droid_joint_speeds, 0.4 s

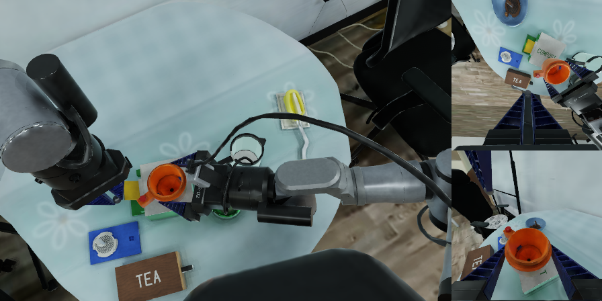R joints -58 -53 77 -113 15 9 -14, 374 87 188, 36 89 -28, 93 -37 0, 86. L joints -83 66 -49 -105 103 104 5, 334 173 289, -6 -4 -100, 38 -93 1, 15. Camera 148 7 867, 37 -9 -92, -23 -97 0

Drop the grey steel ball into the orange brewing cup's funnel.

[0.00, 0.00, 0.00, 0.00, 0.00, 0.00, 0.00, 0.31, -0.19, -0.60, -0.36, 0.75, -0.05, -0.30, -0.51, 1.00]
